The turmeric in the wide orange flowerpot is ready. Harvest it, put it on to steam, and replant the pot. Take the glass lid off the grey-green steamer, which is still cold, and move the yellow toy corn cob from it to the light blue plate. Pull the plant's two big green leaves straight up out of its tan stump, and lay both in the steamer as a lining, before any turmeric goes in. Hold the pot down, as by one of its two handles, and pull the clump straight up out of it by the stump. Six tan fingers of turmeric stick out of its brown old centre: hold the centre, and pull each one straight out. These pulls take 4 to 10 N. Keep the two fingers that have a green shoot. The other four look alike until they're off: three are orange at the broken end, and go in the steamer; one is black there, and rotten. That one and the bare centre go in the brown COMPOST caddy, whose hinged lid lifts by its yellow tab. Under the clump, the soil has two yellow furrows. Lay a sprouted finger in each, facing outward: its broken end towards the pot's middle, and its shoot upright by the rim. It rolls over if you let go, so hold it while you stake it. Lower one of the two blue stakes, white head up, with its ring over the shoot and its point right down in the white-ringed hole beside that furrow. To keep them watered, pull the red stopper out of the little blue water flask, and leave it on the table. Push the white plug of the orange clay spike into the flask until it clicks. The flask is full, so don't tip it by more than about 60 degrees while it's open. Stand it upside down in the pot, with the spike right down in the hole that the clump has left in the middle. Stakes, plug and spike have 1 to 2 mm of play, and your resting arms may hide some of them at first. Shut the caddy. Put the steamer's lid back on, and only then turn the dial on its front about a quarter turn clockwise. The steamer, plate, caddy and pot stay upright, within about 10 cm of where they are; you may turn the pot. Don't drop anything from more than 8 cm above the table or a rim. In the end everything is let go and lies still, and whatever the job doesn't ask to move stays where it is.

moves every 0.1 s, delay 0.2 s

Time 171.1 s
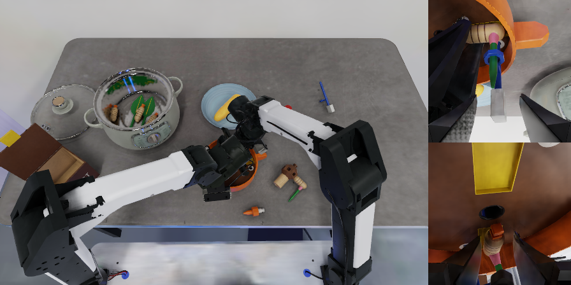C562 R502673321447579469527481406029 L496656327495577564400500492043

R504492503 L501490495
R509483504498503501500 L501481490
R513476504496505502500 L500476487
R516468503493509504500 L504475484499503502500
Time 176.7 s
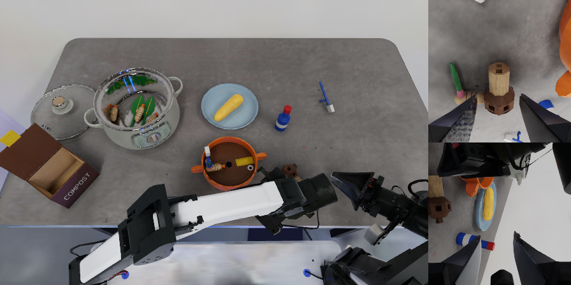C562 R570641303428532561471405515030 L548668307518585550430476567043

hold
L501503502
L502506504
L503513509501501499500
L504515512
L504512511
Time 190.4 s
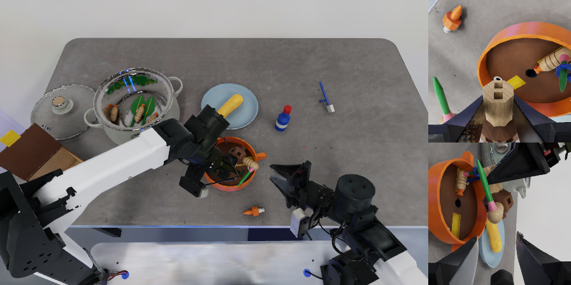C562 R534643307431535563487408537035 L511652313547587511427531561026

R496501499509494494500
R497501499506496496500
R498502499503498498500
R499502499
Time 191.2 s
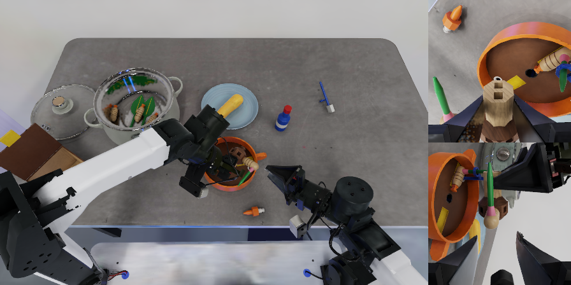C562 R532642307428530563475405517035 L511652313547587511427531561026

hold
hold
R498502501
R495503503
R491505508501500500500
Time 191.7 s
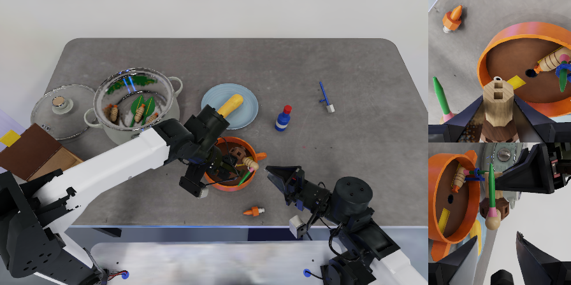C562 R532643307428530563475405517035 L511652313547587511427531561026

R490504512503500501500
R493502510503500501500
R494499509503500501500
R494500508
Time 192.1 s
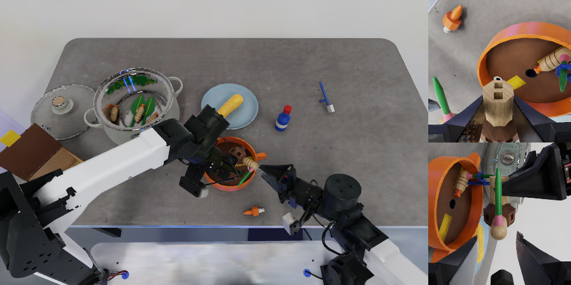C562 R529646309427531561474405518035 L511652313547587511427531561026

R494501507503501501500
R495500507503501501500
R495500507
R495500507
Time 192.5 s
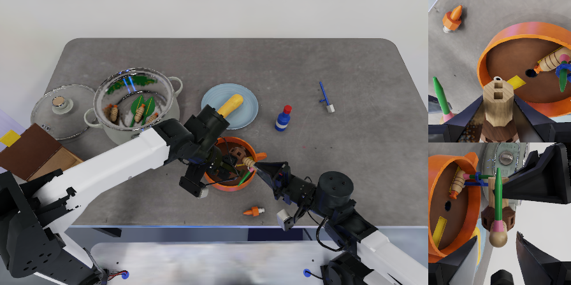C562 R526647311427530561474405515035 L511652313547587511427531561026

R496499506502500501500
R498497505
R499496503
R500497502
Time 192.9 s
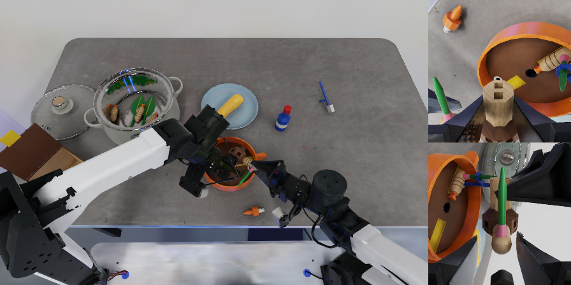C562 R524648313426529561474404514035 L511652313547587511427531561026

R500498501
R500498501
R500498501
R500499501
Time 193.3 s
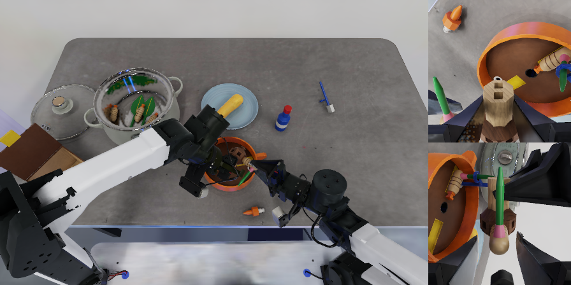C562 R524648313426528561475404513035 L511652313547587511427531561026

hold
hold
hold
R501500501500501500465
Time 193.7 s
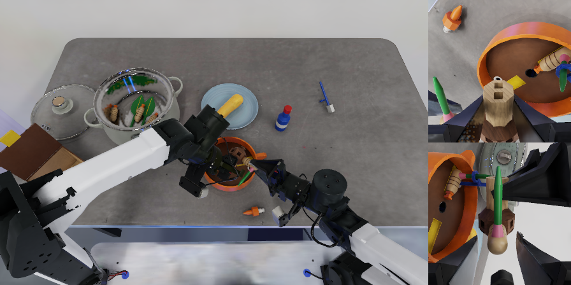C562 R524647313426527562475404513035 L511652313547587511427531561026

R501500501500501500465
R500500500500501500479
R500500500500500500482
R500500500500500500482
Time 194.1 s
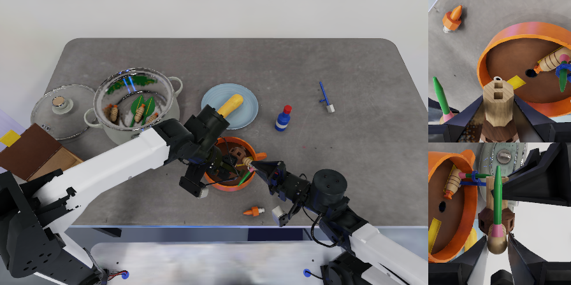C562 R524647314426527562475404513019 L511652313547587511427531561026

R500500500500500500482
R502499499500501499490
R504497497499502498490
R506494494499503497490
R508492491499504496490 L497501502
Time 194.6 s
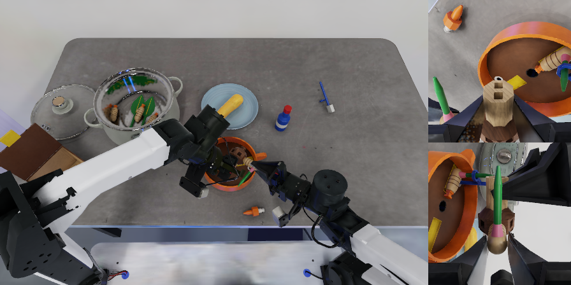C562 R524647313427527562475404513019 L511652313547587511428532561026

R510488489500505495490 L495502504
R511485488500506494490 L493503506502497504490
R511483487500506494490 L489506509502496506490
R511482486500506495490 L485509512503494507490
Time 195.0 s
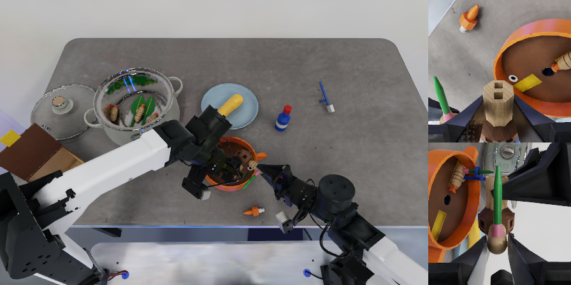C562 R528644310432533566470406516019 L515650310553585507433537564026

R509486486499506495490 L499503498
R509493488497505495490 L508497493498503496490
R507495492498504497490 L508496495499503496490
R504496494499503498490 L505497497499502498490
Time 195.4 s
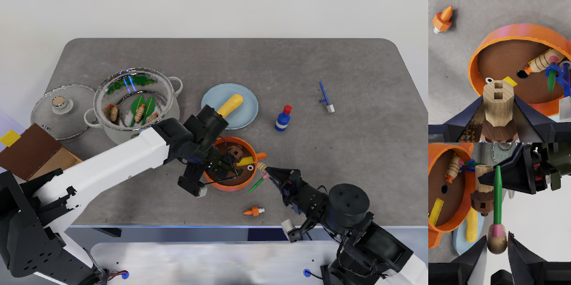C562 R531637305439535571466407517019 L509653314545589513425529560026

R502498496 L503498498
R501498498 L501499499
hold
hold
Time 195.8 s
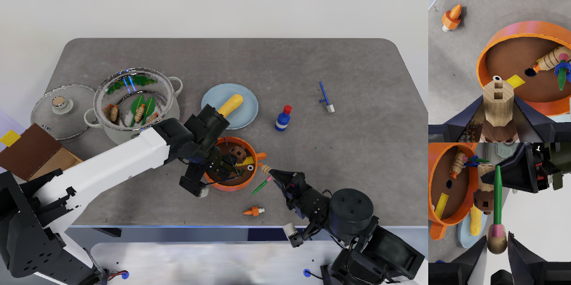C562 R533636303443538573465409520019 L511652313547588511427531561026

hold
hold
hold
hold
hold
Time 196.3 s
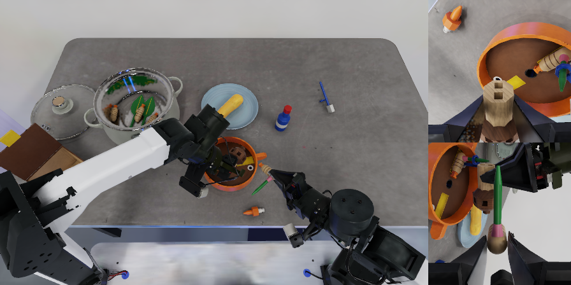C562 R533635303443538573465409520019 L511652313547588511427531561026

hold
R498501501498499501490 L498498500500498499490
R496501502496498502490 L495496500499496499490
R492502503493497505490 L490492501498490498490
R488502504491496508490 L486489501497486498490
R485501505488495511490 L481487502496482497490
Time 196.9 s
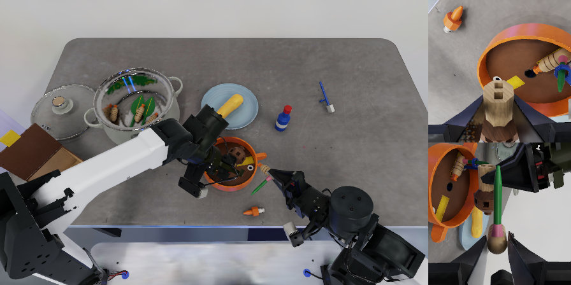C562 R532636303441540571466409523019 L510651313547587511426532559026

R483500506486494512490 L478486502495479497490
R481501506485493513490 L477485503495477497490
R481501506485493513490 L477485502495477497490
R481501506486494513490 L477486502494477497490
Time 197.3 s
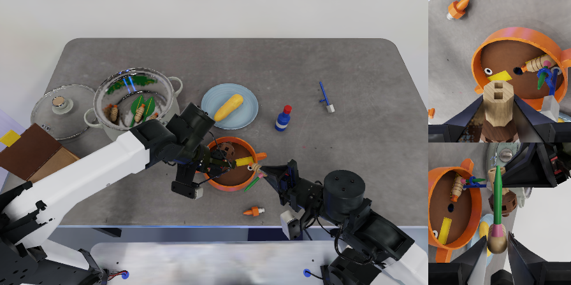C562 R527637305433543560475410536019 L503646313548586517417538541026

R481500506486494513490 L476487502494477497490
R482500506485494513490 L476490502495477496490
R482500506485493513490 L476492502495477495490
R482501506485493513490 L477496503495477494490
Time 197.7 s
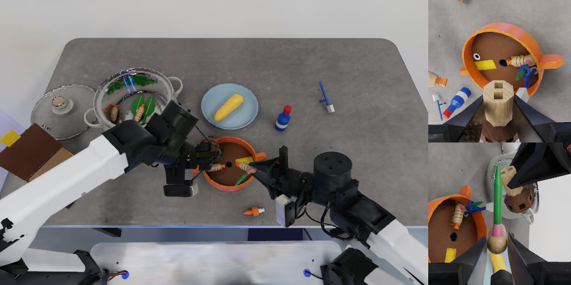C562 R520638308422543546485416552019 L495640313546585525411544514026

R482501506485494513490 L478498503496477494490
R482500506485494513490 L478498503496478493490
R482499506485494513490 L479497504497478493490
R483500506485494513490 L479498504497478493490
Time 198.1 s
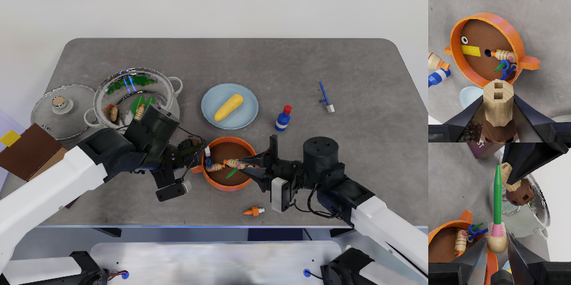C562 R513639310413538532492426567019 L487639313544584532414550487026

R483500506485494513490 L479498504497477493490
R485500505487494512490 L478498504497477492490
R487500504488495511490 L478497504497477492490
R492499503491496508490 L479497503497478492490
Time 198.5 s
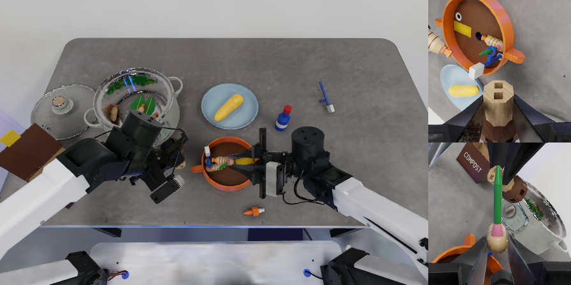C562 R507640313406530519497441580019 L479639313541583539425555463026

R495499502494497505490 L479498503497478492490
R498499501497498503490 L478498503497478493490
L478498504497477493490
L477498503497477493490
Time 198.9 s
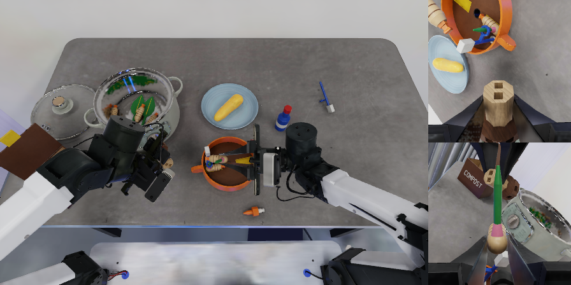C562 R504639314403523512499449586019 L471639313537581545442558443026

R500502500 L477499502497477492490
R501503500 L477499502498478492490
R501502500 L477499502498478491490
L477498502499478491490
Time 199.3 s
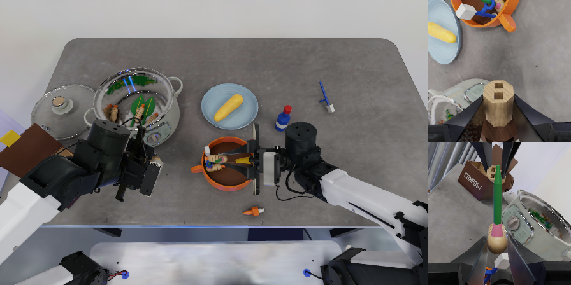C562 R503639314403522511499450586019 L462639314530580551465559428026

L478498502500479490490
L478498503500479490490
L478497503501479490490
L478497503502478489490
